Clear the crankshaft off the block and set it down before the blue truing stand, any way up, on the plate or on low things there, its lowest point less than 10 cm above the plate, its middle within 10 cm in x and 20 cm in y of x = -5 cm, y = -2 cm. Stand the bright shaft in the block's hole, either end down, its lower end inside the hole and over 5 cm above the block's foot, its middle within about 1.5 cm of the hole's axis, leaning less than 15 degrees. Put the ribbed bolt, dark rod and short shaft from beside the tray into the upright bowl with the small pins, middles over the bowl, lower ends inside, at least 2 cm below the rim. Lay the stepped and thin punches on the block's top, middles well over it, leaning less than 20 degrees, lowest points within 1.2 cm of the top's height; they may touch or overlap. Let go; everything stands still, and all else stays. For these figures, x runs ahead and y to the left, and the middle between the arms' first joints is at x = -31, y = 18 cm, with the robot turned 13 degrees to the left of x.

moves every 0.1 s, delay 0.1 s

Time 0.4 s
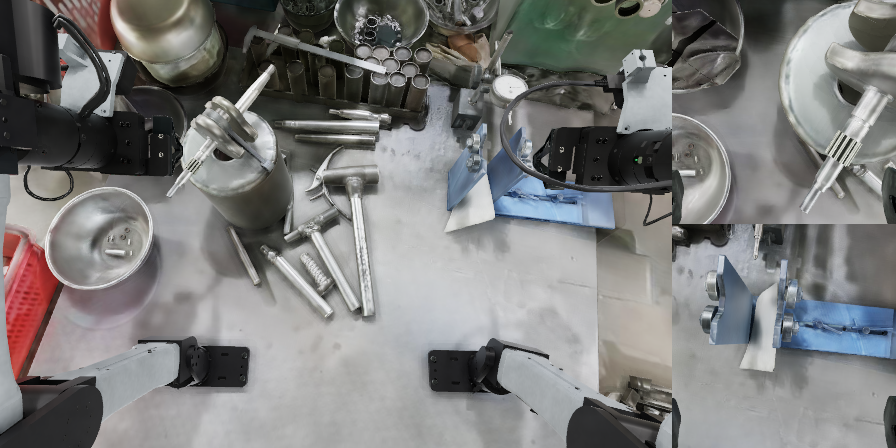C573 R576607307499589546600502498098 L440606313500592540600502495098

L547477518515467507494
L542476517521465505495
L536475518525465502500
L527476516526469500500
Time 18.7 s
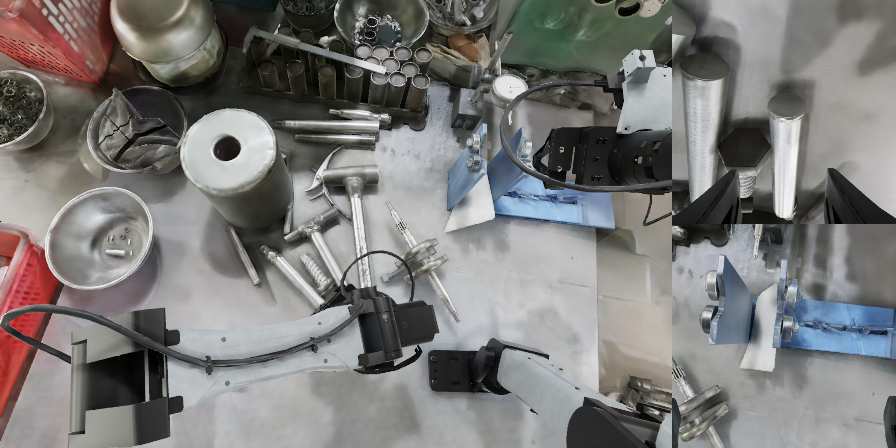C573 R576607307499589546600502498098 L494668263476594524428499431042

L489520505500500503500
L489519507
L488519509
L487520510500499503500
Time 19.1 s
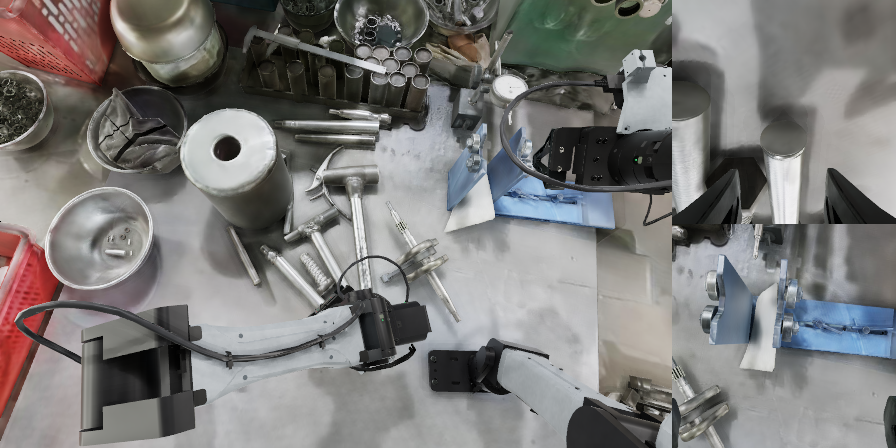C573 R576607307499589546600502498098 L493674264476594524427499431042

L488517508
L490514506500499502500
L493509502
L495505499501501502500
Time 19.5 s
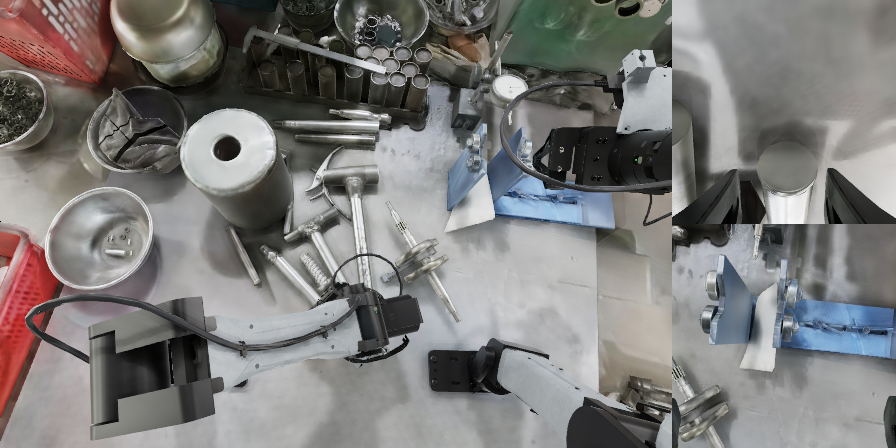C573 R576607307499589546600502498098 L492678266476594523428499431042

L495503499
L495503500
L495503500
L495503500
L495502500
L495502500
L495502500
L495502500
L495502500
L495502501
L497501501
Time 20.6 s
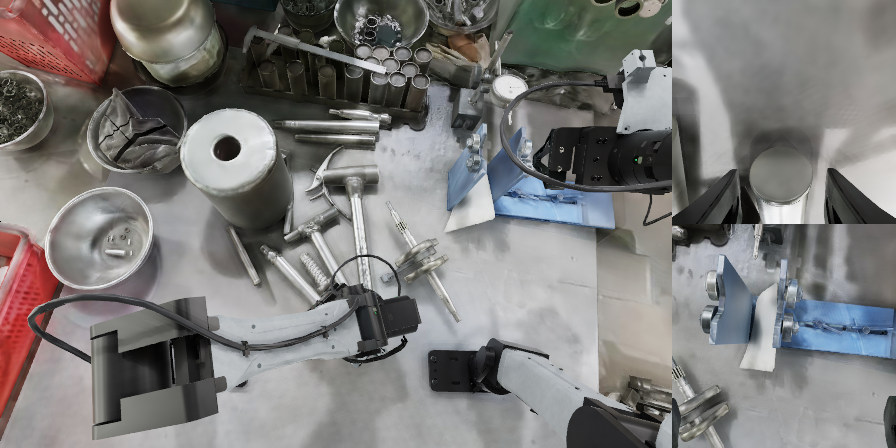C573 R576607307499589546600502498098 L491679265475594523427498431042

hold
hold
hold
L500500501501500500460
L499500501500500500460
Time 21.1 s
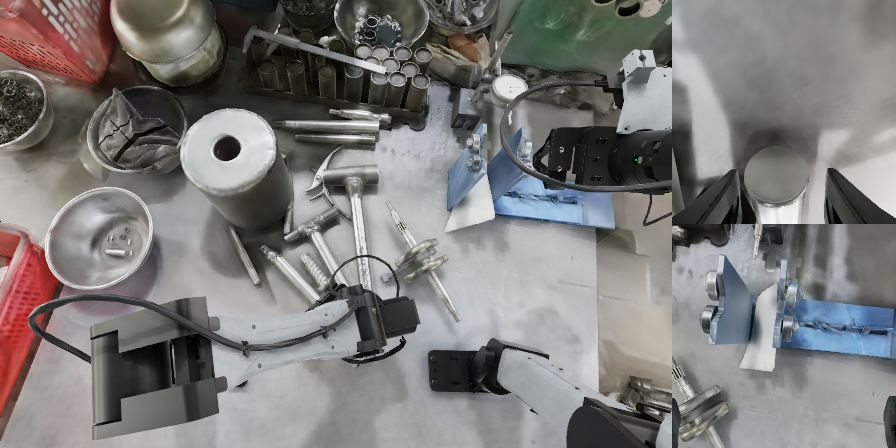C573 R576607307499589546600502498098 L490679265475594524427498432022

L499500501500500500479
L499500500500500500478
L499500500500500500478
L501481504502500499490
L503462507504500498490
L504444508505498495490
L511429514507497489490
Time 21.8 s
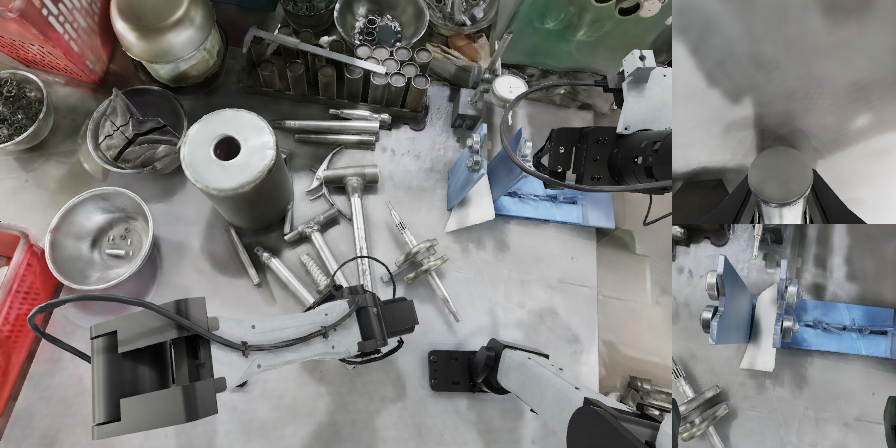C573 R576607307499589546600502498098 L487672264470593521428492431023

L512418518510488477490
L506415520511479470490
L497413522511471466490
L494412522511468465490
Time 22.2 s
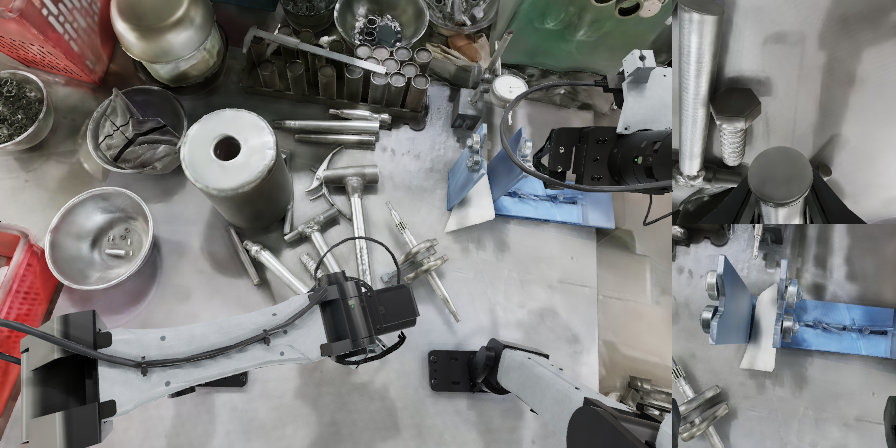C573 R576607307499589546600502498098 L488653267486596522439510422023

L492412521510467464490
L491411521510467463490
L489410521510467463490
L487410521509468463490
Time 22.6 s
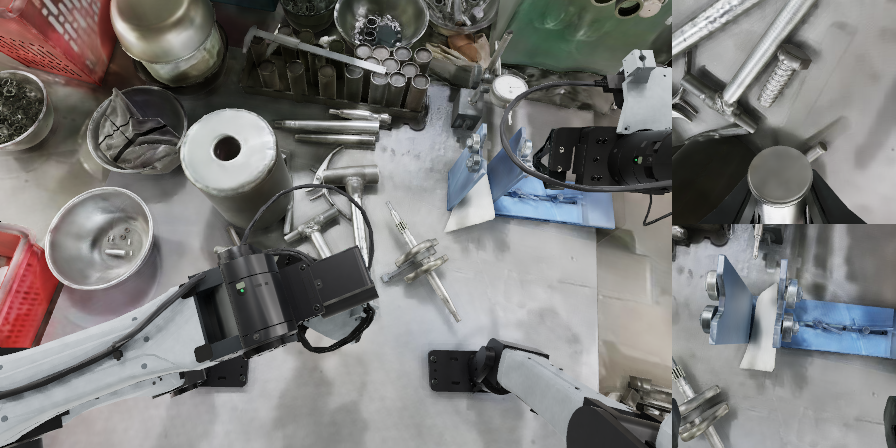C573 R576607307499589546600502498098 L485630271510596528473529408023

L483414524509467463490
L481417526509467463490
L477422527510467465490
L475425528511468465490
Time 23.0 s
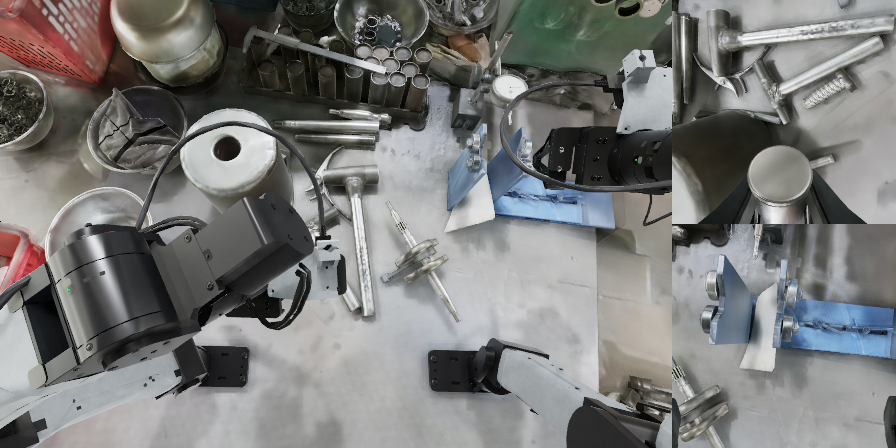C573 R576607307499589546600502498098 L480609280528587540516536408023

L474428531512468465490
L473428533514468465490
L471430536515469466490
L468432536516470466490
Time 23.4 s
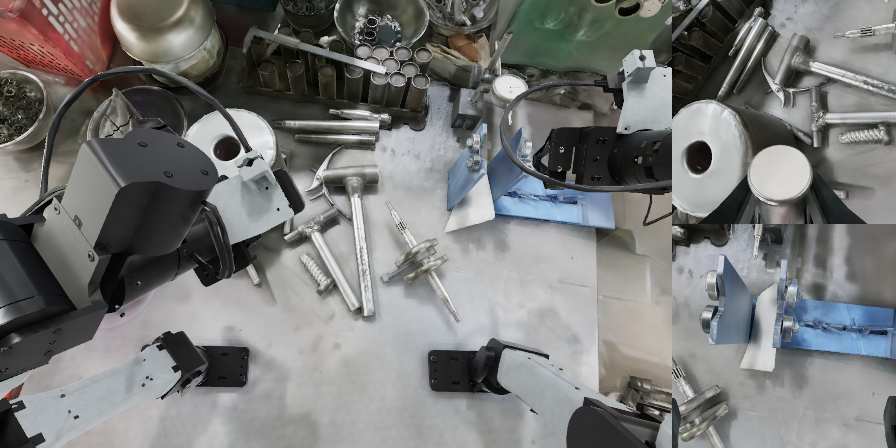C573 R576607307499589546600502498098 L473593294534572561562531428023

L466433538519471466490
L465432538521472466490
L465434536522476468490
L465442534520479471490
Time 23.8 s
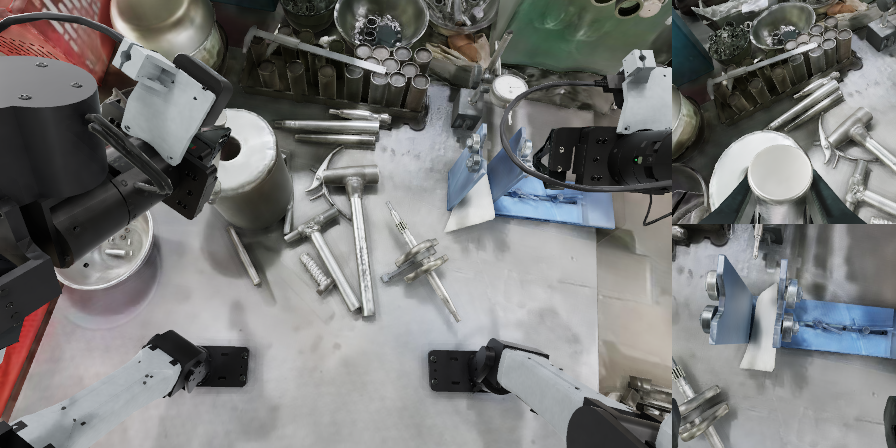C573 R576607307499589546600502498098 L464579310531550581587520454023

L469454529520483473490
L473461525520486475490
L482481512515493483490
L487492500511498489490
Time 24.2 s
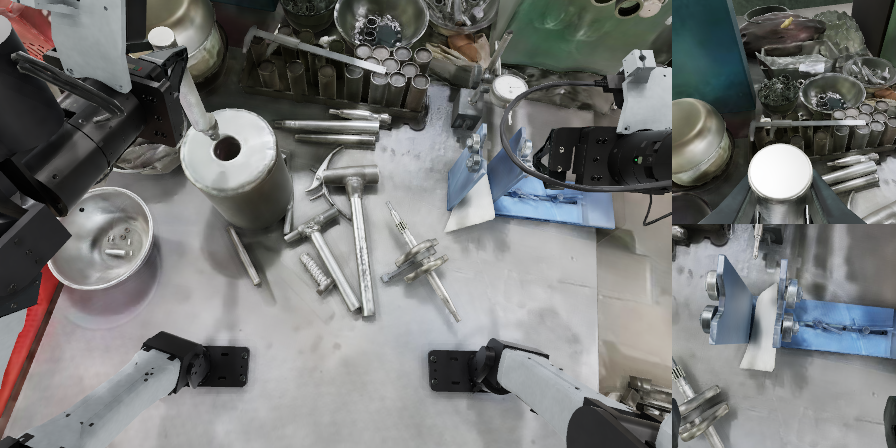C573 R576607307499589546600502498098 L455575325522532592597506475023

L493490490509501493490
L496482487510501495490
L498470485512500494490
L497464485513499493490
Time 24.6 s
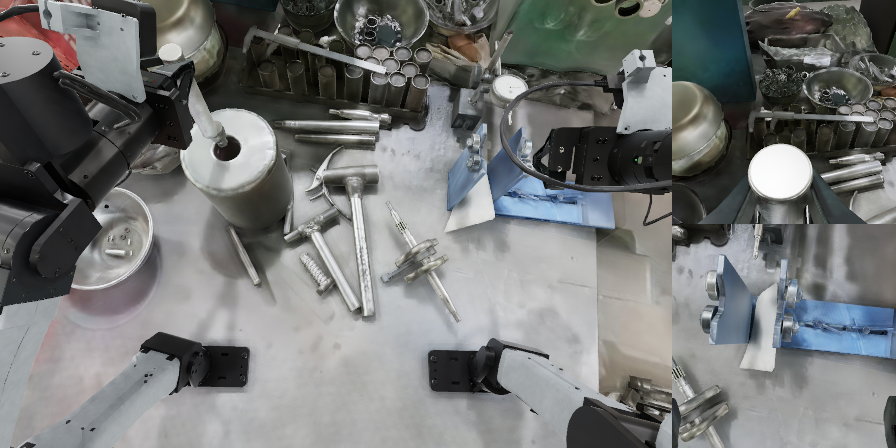C573 R576607307499589546600502498098 L454583326522534591597504475023

L496461485512499493490
L497462486512499494490
L497462487512499495490
L497463487512499495490
